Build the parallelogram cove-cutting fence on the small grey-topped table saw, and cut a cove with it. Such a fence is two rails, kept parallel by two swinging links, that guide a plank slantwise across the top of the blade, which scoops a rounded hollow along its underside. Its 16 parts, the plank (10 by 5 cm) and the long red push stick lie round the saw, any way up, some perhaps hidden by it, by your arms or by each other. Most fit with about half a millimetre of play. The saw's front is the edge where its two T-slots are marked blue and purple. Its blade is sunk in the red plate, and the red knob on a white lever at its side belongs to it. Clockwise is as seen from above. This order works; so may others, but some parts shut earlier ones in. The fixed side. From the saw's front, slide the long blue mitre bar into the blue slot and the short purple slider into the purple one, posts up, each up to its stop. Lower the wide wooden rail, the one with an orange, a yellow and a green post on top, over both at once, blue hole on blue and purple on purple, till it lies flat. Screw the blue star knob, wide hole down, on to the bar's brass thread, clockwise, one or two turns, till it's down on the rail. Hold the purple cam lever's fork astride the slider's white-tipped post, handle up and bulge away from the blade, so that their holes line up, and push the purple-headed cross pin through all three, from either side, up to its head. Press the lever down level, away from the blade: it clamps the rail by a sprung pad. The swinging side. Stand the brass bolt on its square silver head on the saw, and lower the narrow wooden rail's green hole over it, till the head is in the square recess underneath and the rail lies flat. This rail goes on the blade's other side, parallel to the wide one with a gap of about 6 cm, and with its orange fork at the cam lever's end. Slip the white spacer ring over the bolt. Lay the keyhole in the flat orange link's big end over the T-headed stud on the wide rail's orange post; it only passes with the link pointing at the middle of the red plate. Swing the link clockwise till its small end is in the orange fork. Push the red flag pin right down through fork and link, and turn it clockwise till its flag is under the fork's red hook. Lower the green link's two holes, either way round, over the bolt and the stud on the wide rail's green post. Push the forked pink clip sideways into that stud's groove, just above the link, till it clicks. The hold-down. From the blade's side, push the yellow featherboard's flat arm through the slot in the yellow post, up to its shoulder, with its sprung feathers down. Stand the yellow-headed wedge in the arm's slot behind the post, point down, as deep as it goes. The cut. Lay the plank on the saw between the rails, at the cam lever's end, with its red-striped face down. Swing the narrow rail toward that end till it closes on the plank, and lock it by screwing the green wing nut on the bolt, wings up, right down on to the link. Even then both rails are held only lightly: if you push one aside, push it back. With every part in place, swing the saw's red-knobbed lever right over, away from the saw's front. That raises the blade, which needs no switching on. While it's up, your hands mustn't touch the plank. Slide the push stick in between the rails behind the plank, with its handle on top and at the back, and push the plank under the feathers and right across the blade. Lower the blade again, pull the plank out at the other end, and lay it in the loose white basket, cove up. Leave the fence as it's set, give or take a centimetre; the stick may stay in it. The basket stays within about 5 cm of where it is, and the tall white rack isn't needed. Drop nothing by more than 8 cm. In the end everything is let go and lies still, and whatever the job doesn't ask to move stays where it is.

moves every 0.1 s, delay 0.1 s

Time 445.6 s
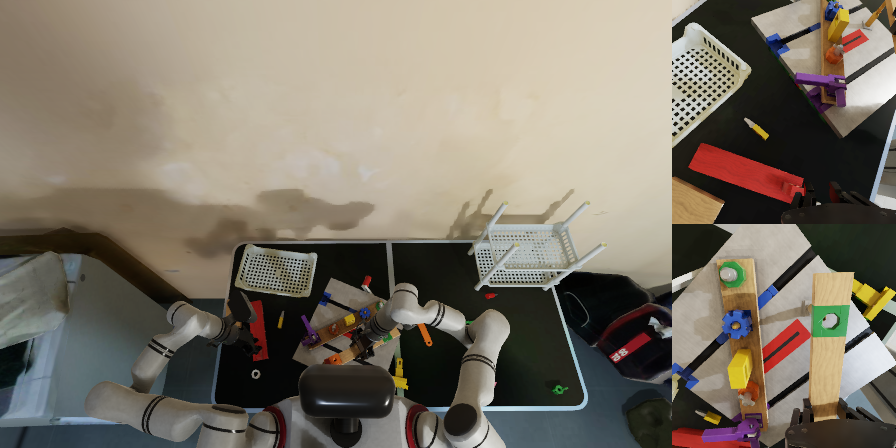C559 R516793311470594484544499410032e589729309 L441797315533594502551483416023e388718268

R497500500
R497500500
R498500500
R498499500
R498499500
R498500500
R498500500
R498499500
R498499500
R498499500
R498499500
R498499500
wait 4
R499503500
R499506500
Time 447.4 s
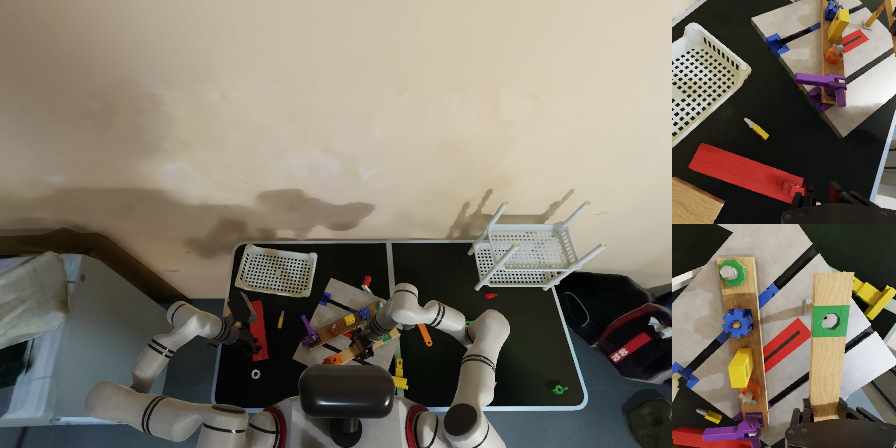C559 R515793311469594484544500410032e589730309 L441797315533594502551483416023e388718268

R500506501
R501506501
R501507501
R501508500
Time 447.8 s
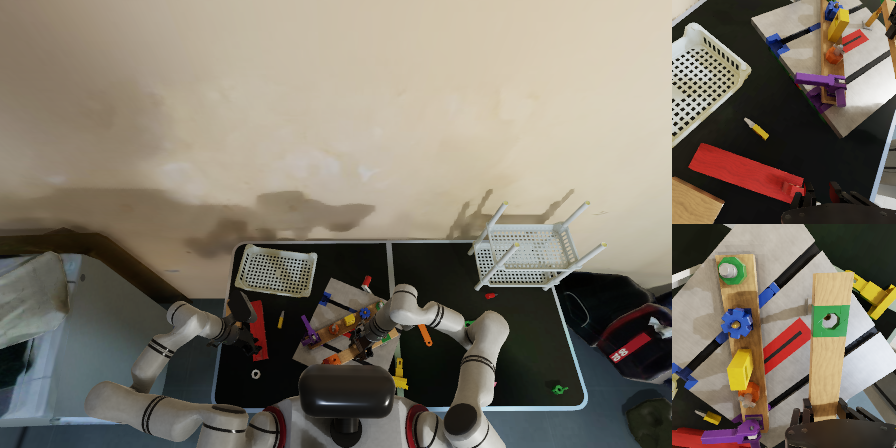C559 R515795311469594484544500410032e589731308 L441797315533594502551483416023e388718268

R500508500
R500507500
R501507500
R501508501
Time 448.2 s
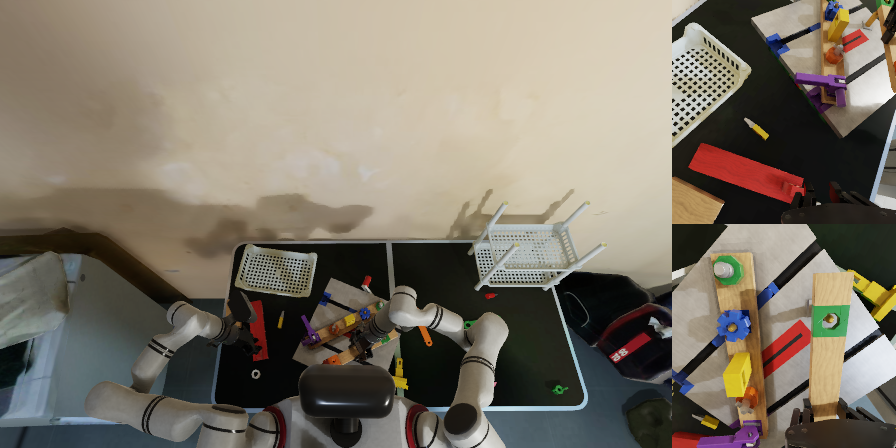C559 R515798311469594484544500410032e589732307 L441797315533594502551483416023e388718268

R501508501
R500508500
R500508500
R501508500
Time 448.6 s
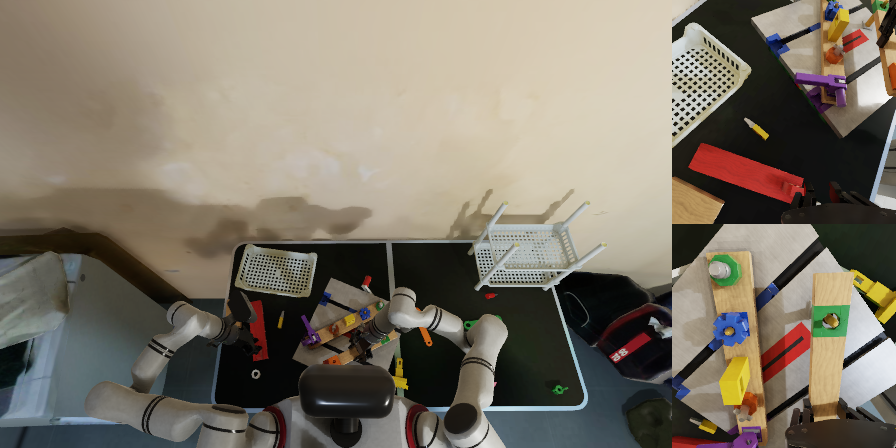C559 R515801311469594484544500410032e589734306 L441797315533594502551483416023e388718268

R501505500
R501506500
R500507501
R501508500
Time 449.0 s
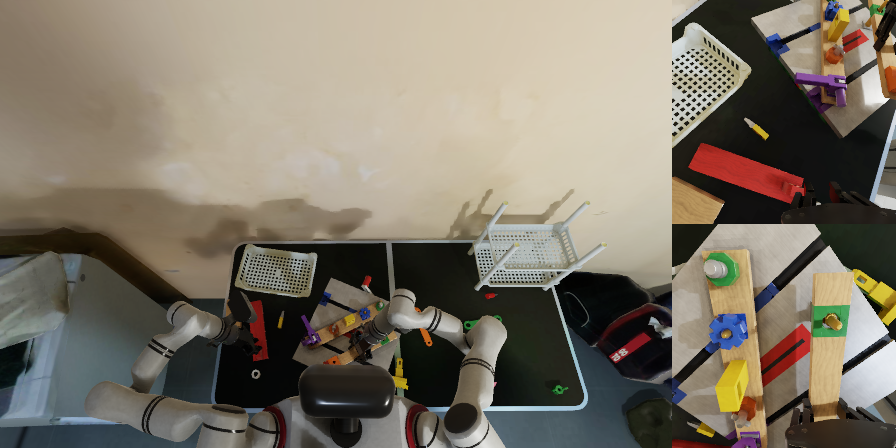C559 R515802311469594484544500410032e589735306 L441797315533594502551483416023e388718268

R501508500
R501509500
R501509501
R501507500
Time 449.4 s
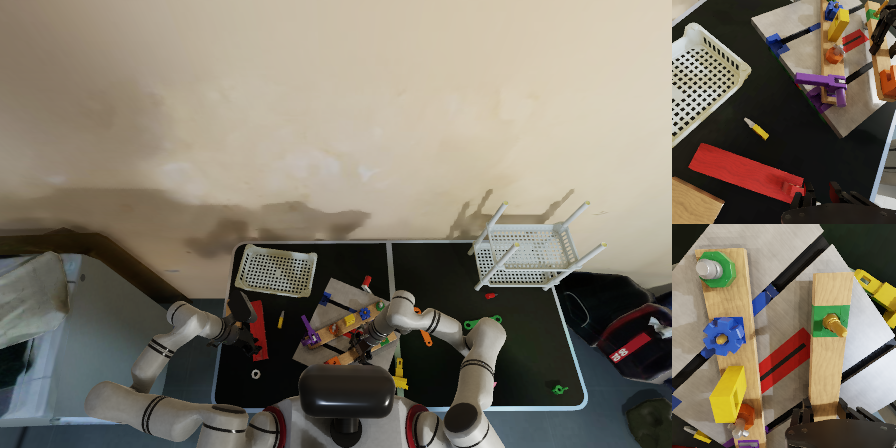C559 R515806311469594484544500410032e589736305 L441797315533594502551483416023e388718268

R501506500
R501507500
R501506500
R501504500
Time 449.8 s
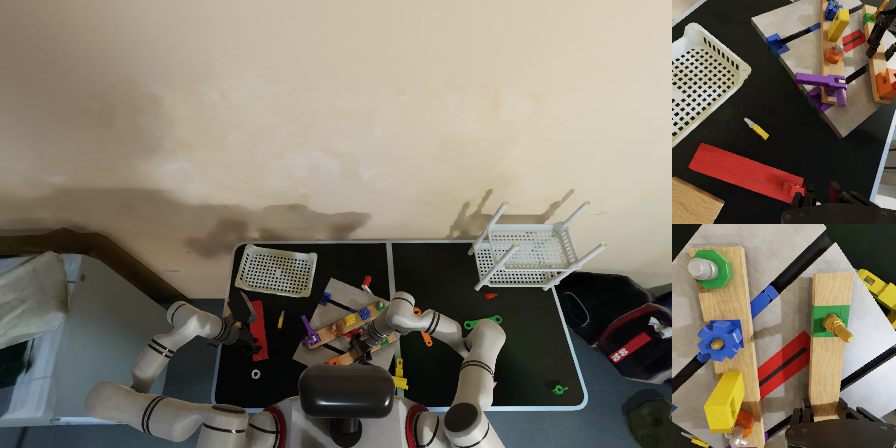C559 R515808311469594484544500410032e589737304 L441797315533594502551483416023e388718268

R501504501
R501504501
R500504500
R500504500
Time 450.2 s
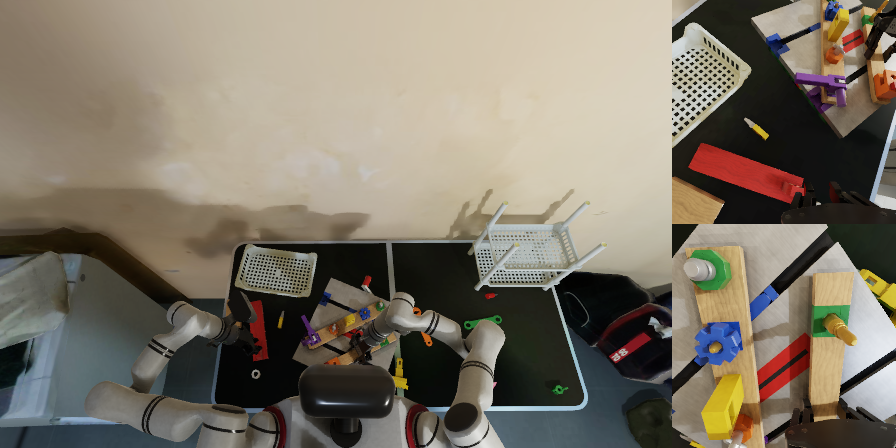C559 R515809311469594484544500410032e589738304 L441797315533594502551483416023e388718268

R501504500
R501502500
hold
hold
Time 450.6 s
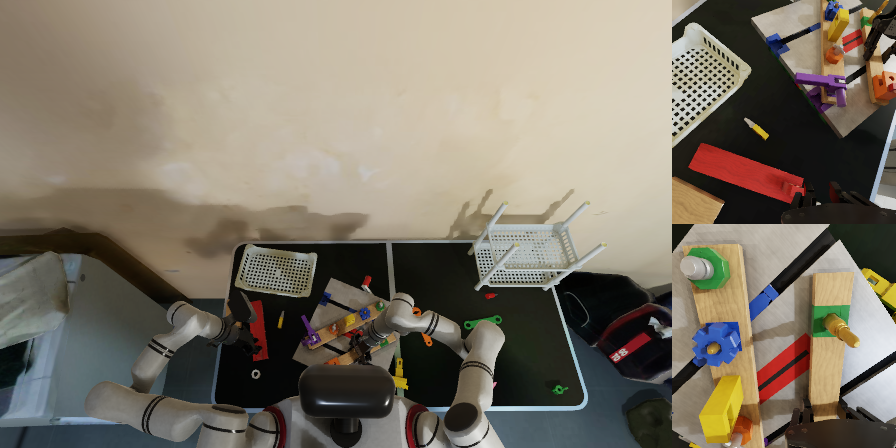C559 R515810311469594484544500410032e589738303 L441797315533594502551483416023e388718268

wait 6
R500500500
hold
hold
hold
R500500500500500500514
R500500500500500500510
R500500500500500500508
hold
hold
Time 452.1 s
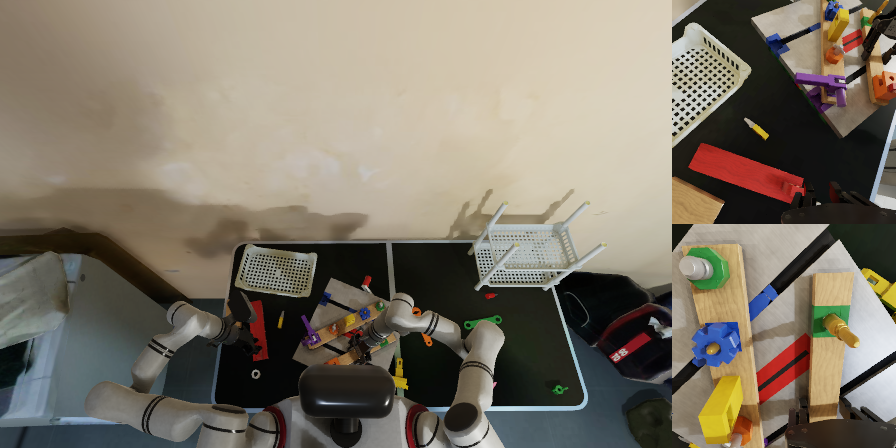C559 R515810311469594484544500410040e589738303 L441797315533594502551483416023e388718268

hold
R503491502
R506482503
R508478504
R508480503
R505489502
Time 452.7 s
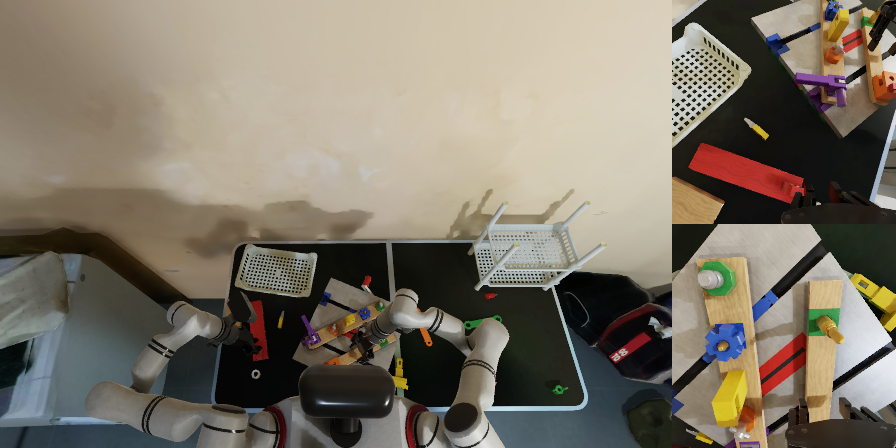C559 R517804312469594484544499410040e590735305 L441797315533594502551483416023e388718268

R502496502
hold
hold
R502491501502496500500 L496506492502502503505
R503482501504492501500 L492512484503504507505
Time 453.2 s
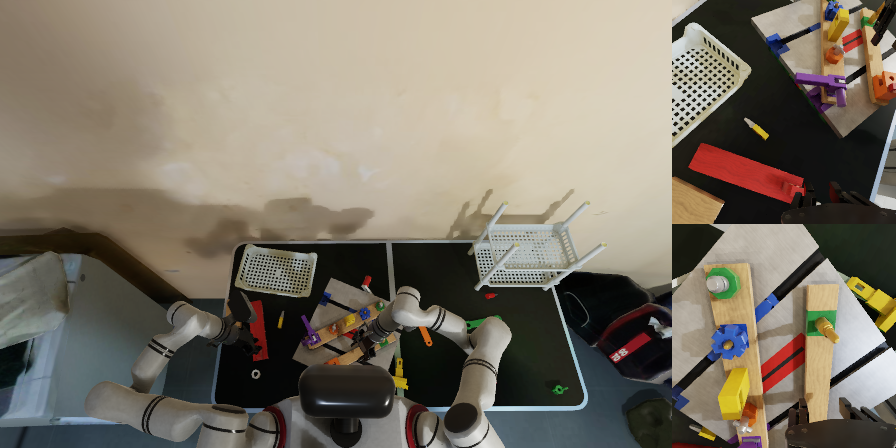C559 R518802312469594484545500411040e591733305 L441797315532595502551485415023e388718267

R509480501506487502500 L488519476503504507510
R515483502507483503500 L487521476503504506508
R523487503508483502500 L487525474502503505509
R529489503508484502500 L490526476502503505506
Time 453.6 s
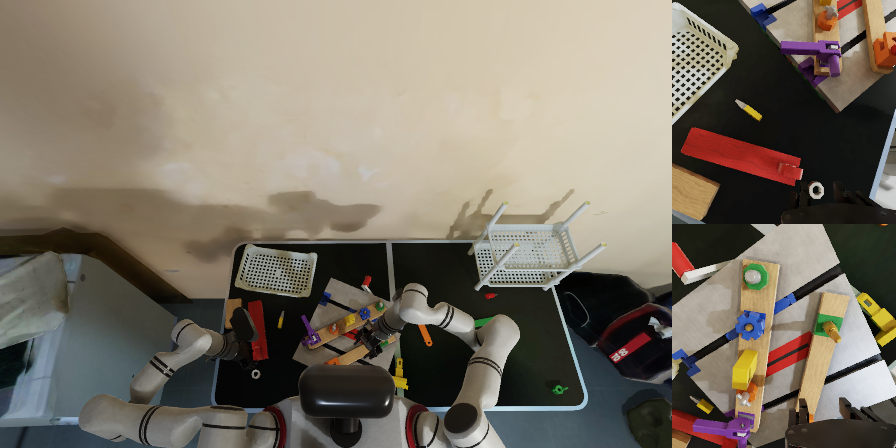C559 R521794313468594486562510422040e595729305 L437804306523597505547493412034e388719259

R534493503507484502500 L492529479502503505500
R537495504507485501500 L495530483503503505500
R538497504506487501500 L499528491502502503500
R537499504506488501500 L503525497501502502500
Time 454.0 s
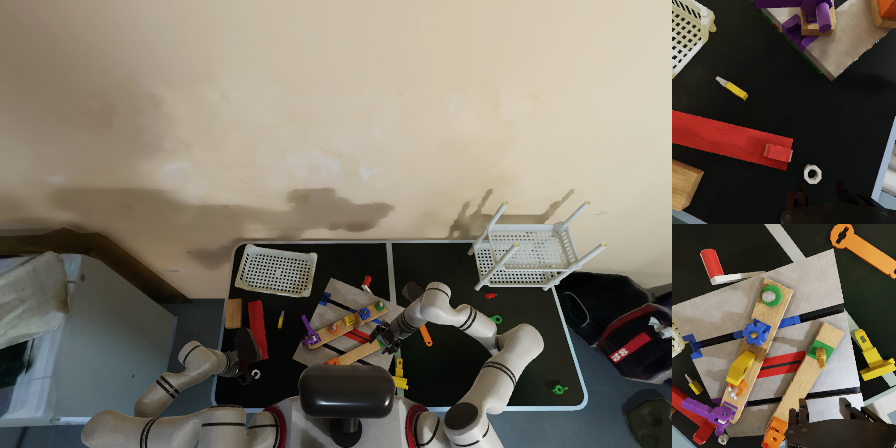C559 R534791315468594489578520441040e605726300 L434816299516598507544499410038e389724252

R538501503505489501500 L502514501
R538501503505488501500 L502504500
R538502503505489501500
R537503503505489501500
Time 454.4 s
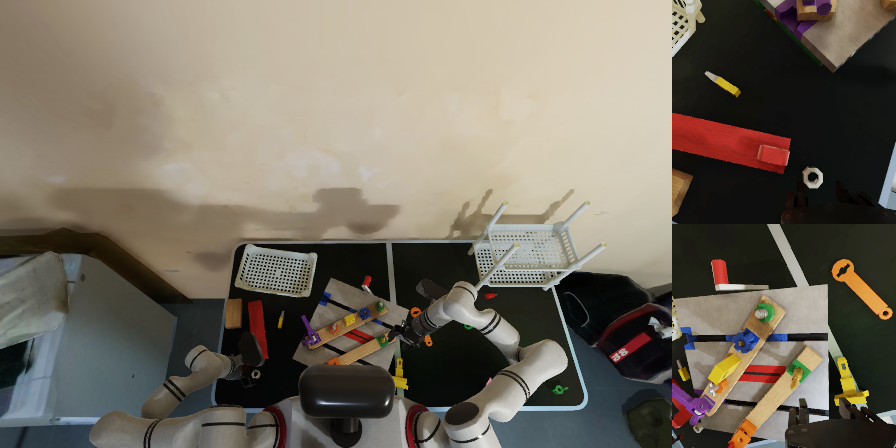C559 R548791317468594491588526460040e614723291 L434821298515599507542500409038e391728251

R537504503505489501500
R537503504505489501500
R537504503505489500500
R536504503506489500500
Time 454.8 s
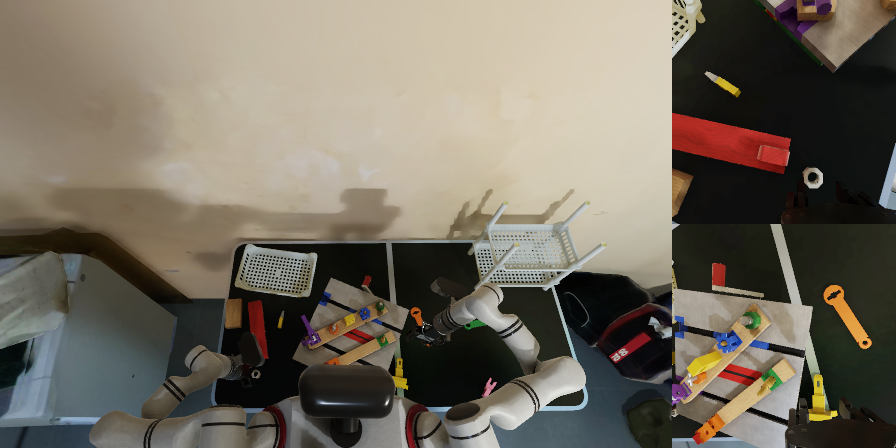C559 R563793319467594493593531479040e620721283 L434821298515599507542500409038e391728251

R536505502506488501500
R535505503506488501500
R522503502503494500500
R517502502503494500500
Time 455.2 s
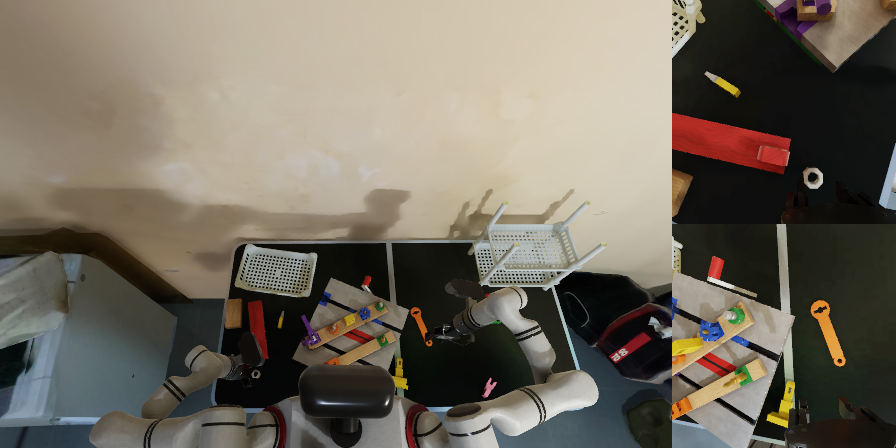C559 R576794321467594495594533499040e623720277 L434821298515599507542500409038e391728251

R518503502505490501500
R520503501504491500500
R513502501502495500500
R510501501503495500500
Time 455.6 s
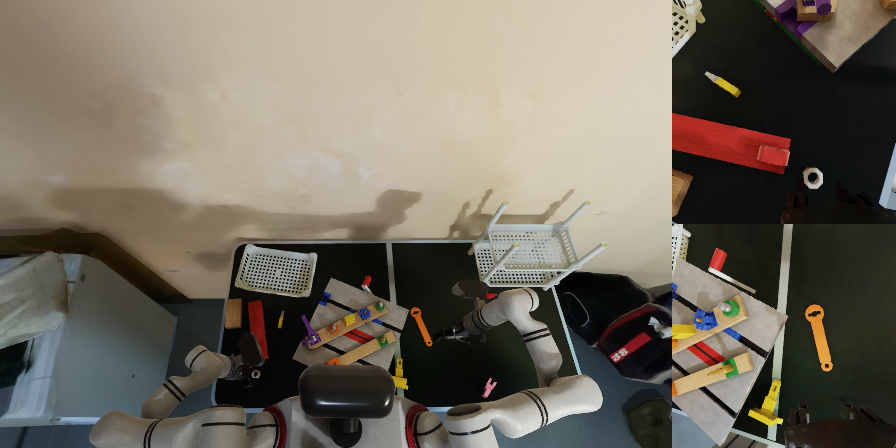C559 R583796322467594496594533512040e624720275 L434821298515599507542500409038e391728251

R510502500503493500500
R510502501503494500500
R508501502503495500500
R508501501503495500500
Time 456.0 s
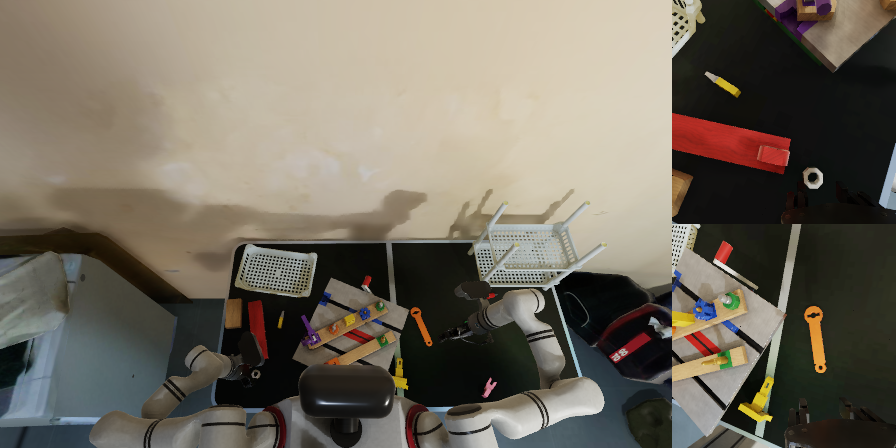C559 R586796322467594497592533522040e624719274 L434821298515599507542500409038e391728251

R506501501502496500500
R506501501504493500500
R507501502506488500500
R505501501504492500500
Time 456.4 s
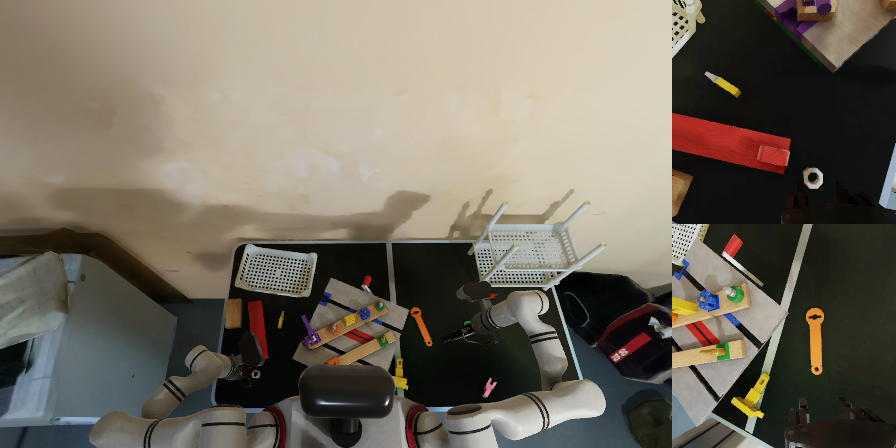C559 R588797322467594498588532534040e624719273 L434821298515599507542500409038e391728251

R502500501
hold
hold
L501507501
L502514502
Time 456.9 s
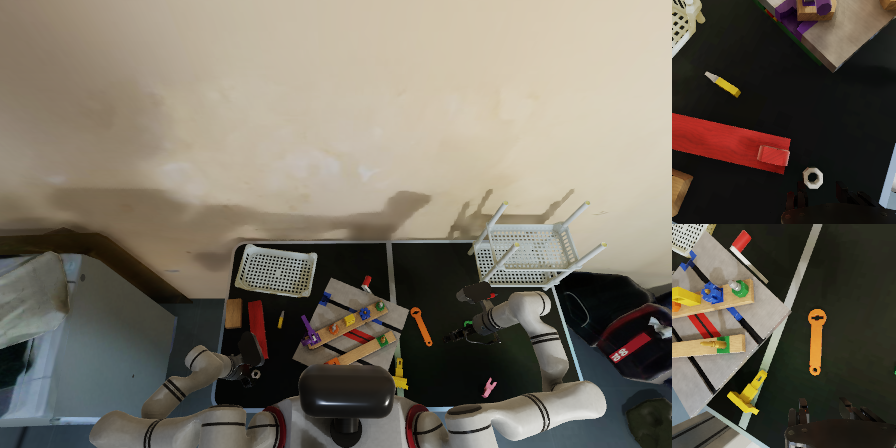C559 R589797322467594498587531538040e624720272 L434821299515599507542500409038e391728251

L502511501
L502509501
L502510501
L502510500
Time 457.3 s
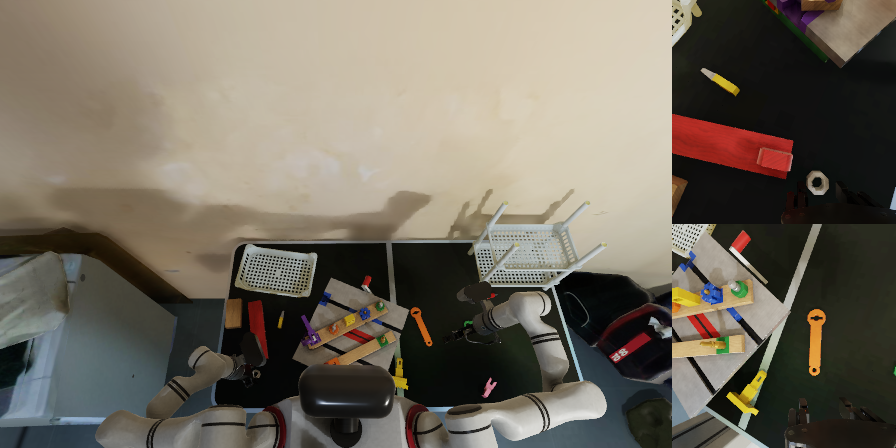C559 R589797323467594499587531538040e624719272 L435826299515599507542500409038e392731251

L502506500
L501505500
L501506500
L501507500
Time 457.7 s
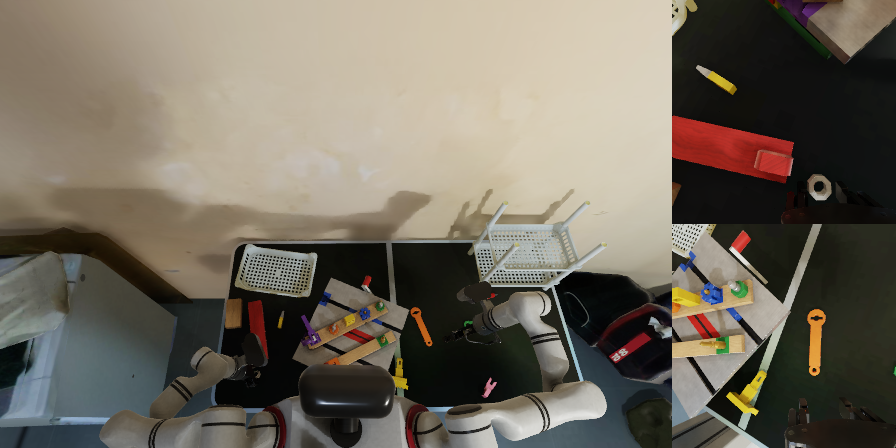C559 R589797323467594499587531538040e624719272 L435828299515599507542500409038e393733251

L502507500
L502505500
L501502500500499499462
L500500500500499499462
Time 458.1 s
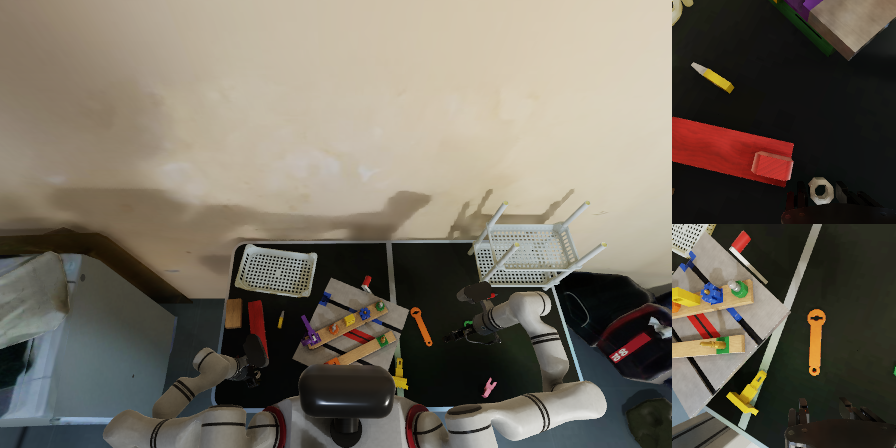C559 R589797323467594499587531538040e624719272 L436830299515599507542500409038e394734251

L500500499500500500475
L499500500500500500476
L500500500500500500476
hold
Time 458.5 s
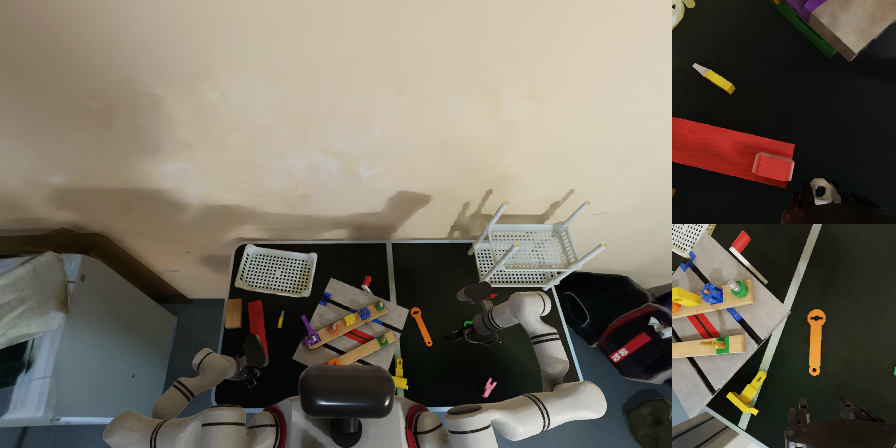C559 R589797323467594499587531538040e624719272 L436830300516598508543500410025e394734251

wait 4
L499489499
L499478499
L504471504
L509470507
L516471512
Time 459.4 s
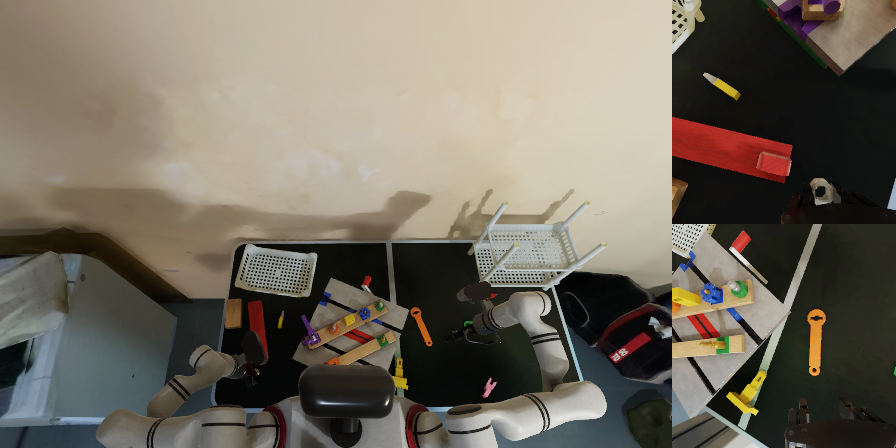C559 R589797323467594499587531538040e624719272 L437822300516598507544500410025e392731253

L519474512
L523476513
L525478513
L528479513
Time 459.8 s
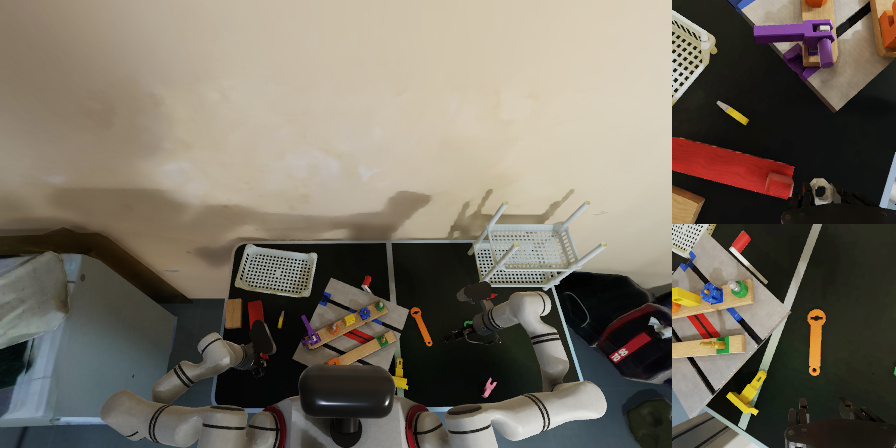C559 R589797323467594499587531538040e624719272 L444812305515599507544500410025e392730264

L529480512
L530480512
L530481512
L531482511e524506536
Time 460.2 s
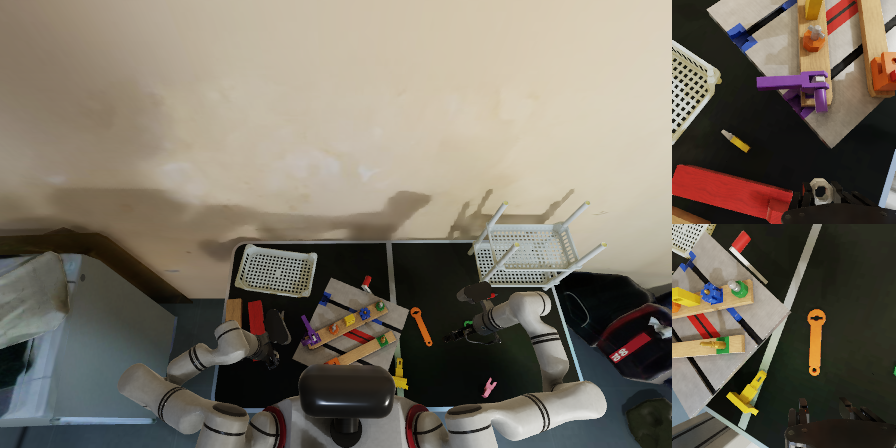C559 R589797323467594499587531538040e624719272 L455804310515599508544500410025e397731278

L531483511e527505535
L532484510
L531484510
L532485509
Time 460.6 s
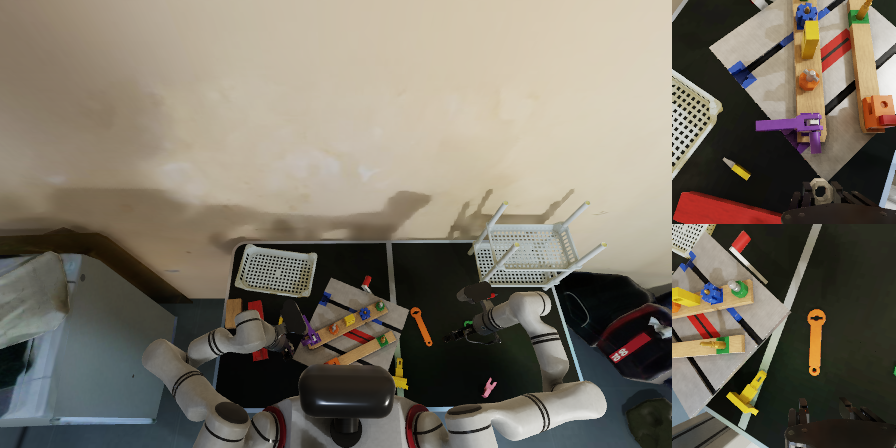C559 R589797323467594499587531538040e624719272 L467797315516598508544500410025e407732292

L532485509500500500490
L533486508
L533486508
L533487507
